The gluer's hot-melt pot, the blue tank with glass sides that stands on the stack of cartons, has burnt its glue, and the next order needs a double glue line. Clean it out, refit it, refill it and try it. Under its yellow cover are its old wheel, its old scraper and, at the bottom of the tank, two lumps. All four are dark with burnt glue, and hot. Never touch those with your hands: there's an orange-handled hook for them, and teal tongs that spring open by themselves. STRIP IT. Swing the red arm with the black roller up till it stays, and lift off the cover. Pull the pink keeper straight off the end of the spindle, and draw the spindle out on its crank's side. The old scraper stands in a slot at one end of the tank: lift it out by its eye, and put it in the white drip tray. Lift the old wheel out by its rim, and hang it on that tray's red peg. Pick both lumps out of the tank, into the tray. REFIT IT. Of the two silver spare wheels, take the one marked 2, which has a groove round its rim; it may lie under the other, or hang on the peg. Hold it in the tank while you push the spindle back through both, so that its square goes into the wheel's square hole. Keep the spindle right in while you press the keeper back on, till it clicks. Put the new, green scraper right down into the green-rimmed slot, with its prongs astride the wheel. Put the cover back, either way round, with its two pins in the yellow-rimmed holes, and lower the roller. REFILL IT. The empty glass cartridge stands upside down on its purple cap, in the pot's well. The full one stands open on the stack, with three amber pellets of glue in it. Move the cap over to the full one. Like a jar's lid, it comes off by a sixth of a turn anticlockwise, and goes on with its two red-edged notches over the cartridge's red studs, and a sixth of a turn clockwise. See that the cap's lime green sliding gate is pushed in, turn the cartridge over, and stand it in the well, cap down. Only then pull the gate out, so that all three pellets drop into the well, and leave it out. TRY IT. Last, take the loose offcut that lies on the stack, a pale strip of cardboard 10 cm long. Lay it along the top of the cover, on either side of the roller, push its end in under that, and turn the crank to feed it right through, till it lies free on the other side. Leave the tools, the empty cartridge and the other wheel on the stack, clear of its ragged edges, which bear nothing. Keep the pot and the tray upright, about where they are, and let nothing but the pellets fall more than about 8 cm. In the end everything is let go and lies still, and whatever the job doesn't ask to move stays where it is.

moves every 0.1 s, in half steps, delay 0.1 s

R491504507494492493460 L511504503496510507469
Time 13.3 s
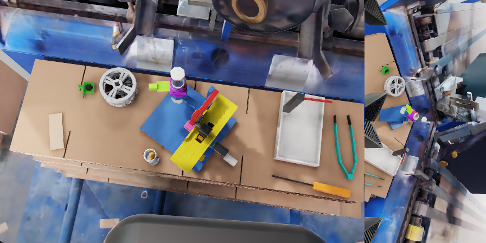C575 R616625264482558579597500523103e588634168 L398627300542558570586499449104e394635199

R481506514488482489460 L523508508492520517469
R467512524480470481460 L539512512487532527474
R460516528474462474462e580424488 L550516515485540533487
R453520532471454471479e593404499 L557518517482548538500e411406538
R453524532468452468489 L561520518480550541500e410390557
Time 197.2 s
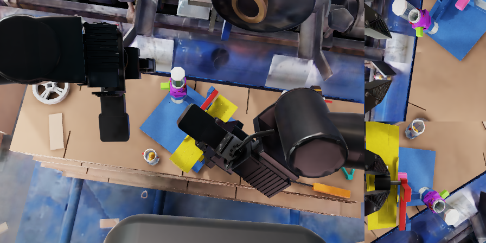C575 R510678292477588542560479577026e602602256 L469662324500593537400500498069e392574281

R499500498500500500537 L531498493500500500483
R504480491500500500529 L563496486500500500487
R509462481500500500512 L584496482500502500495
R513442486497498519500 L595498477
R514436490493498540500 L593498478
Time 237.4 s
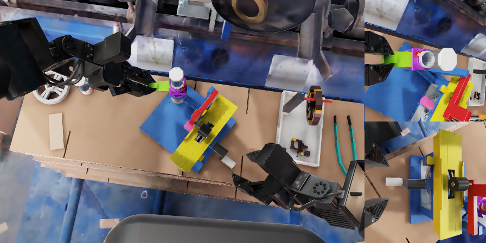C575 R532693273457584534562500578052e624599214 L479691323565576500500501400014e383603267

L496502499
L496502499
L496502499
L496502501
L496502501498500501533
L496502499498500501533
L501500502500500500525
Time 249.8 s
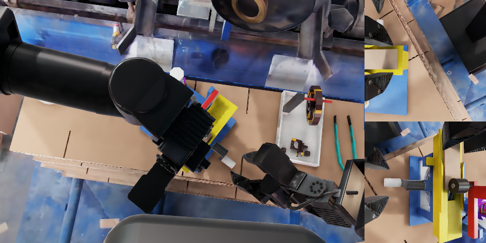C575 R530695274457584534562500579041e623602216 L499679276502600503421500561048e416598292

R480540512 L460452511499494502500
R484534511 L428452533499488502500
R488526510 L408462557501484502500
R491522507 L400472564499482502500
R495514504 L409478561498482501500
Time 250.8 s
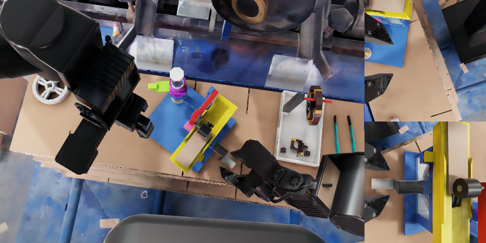C575 R526704276457584534562500579041e620608221 L470666292500600500412500548049e393586282

hold
hold
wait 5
R501500502499500498472
R502502501499500498472
R499498502500500500479
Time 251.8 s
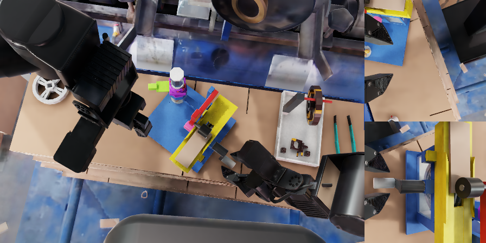C575 R526704276458584534562500579020e620609221 L469666292500600500412500548049e392586281

R499498502500500500492
R491492490500500500495
R481486478500500500495
R476474474499500502495
R476466474499500502505
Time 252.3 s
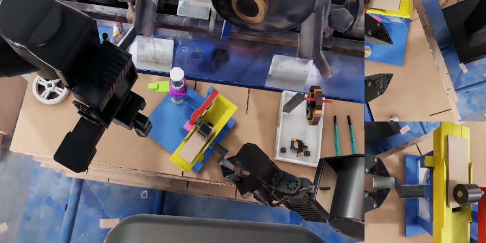C575 R523701272458584533562501578018e620608221 L469666292500600500412500548049e392586281

R485462485
R492462494
R499466502
R502470506
R507472509
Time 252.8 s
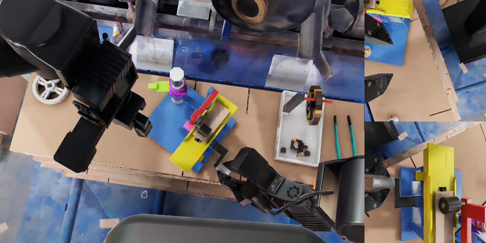C575 R522693271457584533562501578018e621606221 L469666292500600500412500548049e392586281

R508474512
R511476518
R514476521
R523478531
R530482539
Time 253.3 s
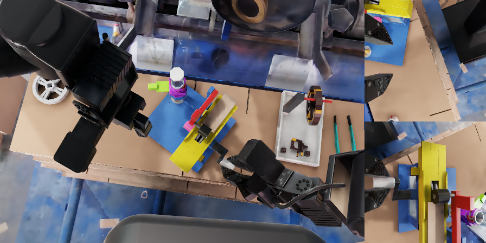C575 R524688274456584532562502579018e622602221 L469666292500600500412500548049e392586281

R534496546
R535506548
R532520539
R525530528
R515540517
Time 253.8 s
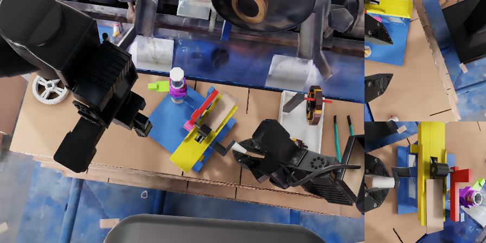C575 R532691284457584534562500578017e622601221 L469666292500600500412500548049e392586281

R509546510
R499548496
R492548488
R485542475
R476534467
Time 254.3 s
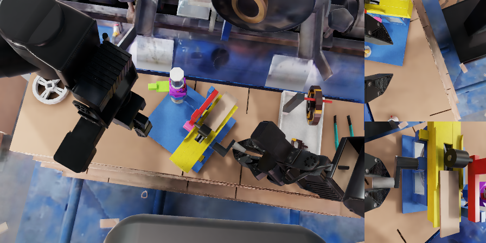C575 R531702283458584534563499578017e621606221 L469666292500600500412500548049e392586281

R474522466
R473514464
R481504478
R488500487
R492498494
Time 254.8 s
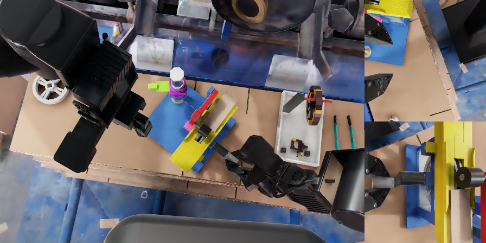C575 R528704279458584534563500578017e620608221 L469666292500600500412500548049e392586281

R495498495
R495498495
R495498495
R495498495
R495498495
R495498497500498500519
R495498497500498500519
R504504501500500500515
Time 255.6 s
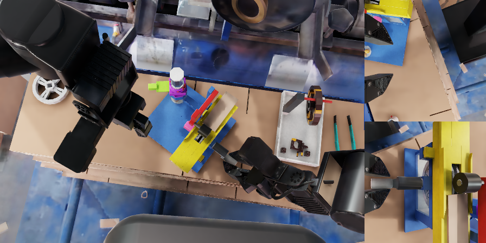C575 R526703278457584533562501579031e620608221 L469666292500600500412500548049e392586281

R507504502499502498506
R509504504
R503502503
hold
hold
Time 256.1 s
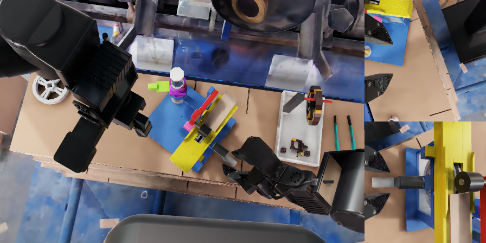C575 R527704278458584533562500578034e620608221 L469666292500600500412500548049e392586281

R507486496
R512474490
R520458474
R523448458
R514460432
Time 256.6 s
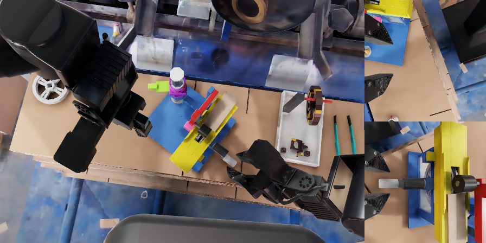C575 R531695271458584534562500578034e623602215 L469666292500600500412500548049e392586281

R500474413
R495486410
R495488424
R497492447
R497496461
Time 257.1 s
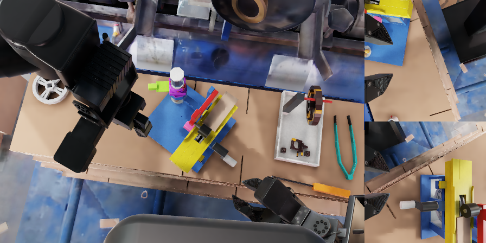C575 R530692256458584534562500578034e626596206 L469666292500600500412500548049e392586281

R500500479
R499500490
hold
hold
hold
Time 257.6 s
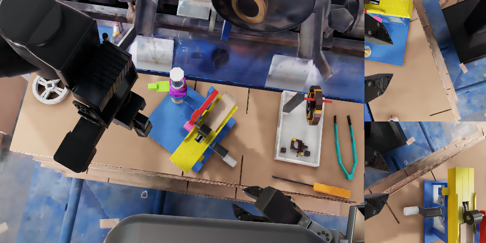C575 R530691253458584534562500578034e626595204 L469666292500600500412500548049e392586281

hold
hold
hold
hold
hold
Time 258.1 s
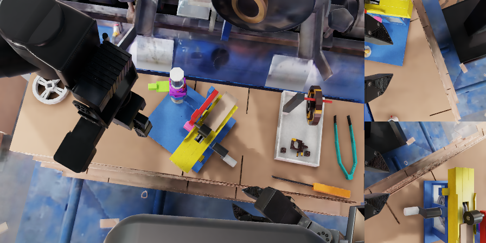C575 R530691253458584533562500578034e626595204 L469666292500600500412500548049e392586281

hold
hold
hold
hold
hold
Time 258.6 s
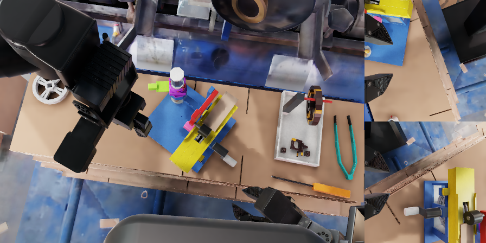C575 R530691253458584533562500578034e626595204 L469666292500600500412500548049e392586281

done
